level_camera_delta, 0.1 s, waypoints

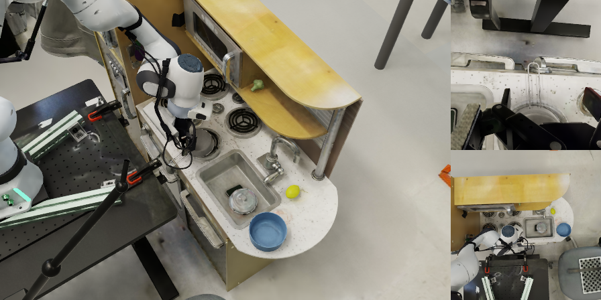R -159 1216 798, -20 97 -11, -61 -3 79, 88. Camera 1363, 0 84 54, 100 0 0

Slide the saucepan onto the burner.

R514503498499497496500
